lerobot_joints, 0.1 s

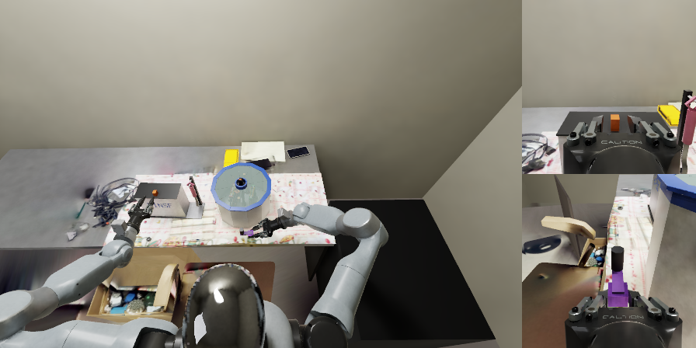R joints -146 -54 74 77 76 22 -42, 489 -22 44, -2 84 -54, 100 2 -1, 30. L joints 89 17 -25 -104 -101 -28 -9, 603 439 240, 98 -9 -20, -9 -100 0, 39. Camera -51 -62 1164, 64 -2 -77, -5 -100 -2
{"right_j1.pos": -146.5, "right_j2.pos": -53.8, "right_j3.pos": 73.8, "right_j4.pos": 77.0, "right_j5.pos": 75.9, "right_j6.pos": 22.2, "right_j7.pos": -41.8, "right_grip.pos": 30, "left_j1.pos": 88.9, "left_j2.pos": 17.5, "left_j3.pos": -24.7, "left_j4.pos": -104.4, "left_j5.pos": -100.8, "left_j6.pos": -28.3, "left_j7.pos": -9.0, "left_grip.pos": 39}

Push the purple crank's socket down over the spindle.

{"right_j1.pos": -138.2, "right_j2.pos": -48.9, "right_j3.pos": 73.6, "right_j4.pos": 85.9, "right_j5.pos": 76.1, "right_j6.pos": 17.4, "right_j7.pos": -41.4, "right_grip.pos": 0, "left_j1.pos": 88.9, "left_j2.pos": 17.5, "left_j3.pos": -24.7, "left_j4.pos": -104.4, "left_j5.pos": -100.8, "left_j6.pos": -28.3, "left_j7.pos": -9.0, "left_grip.pos": 40}
